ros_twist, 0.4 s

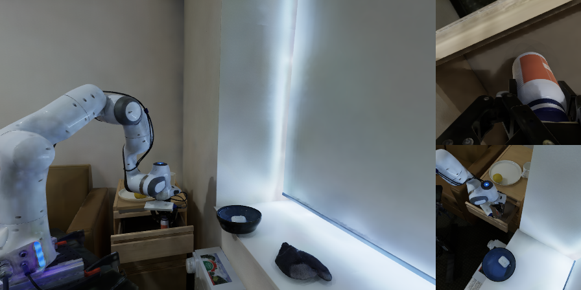R 609 117 113, 13 9 -99, -50 87 1, 49. Camera -203 -854 715, 78 61 -14, 62 -79 1

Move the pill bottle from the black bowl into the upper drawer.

twist: {linear: {x: 0.001, y: 0.002, z: -0.032}, angular: {x: 0.00, y: 0.00, z: 0.00}}
gripper: {position: 0.009}
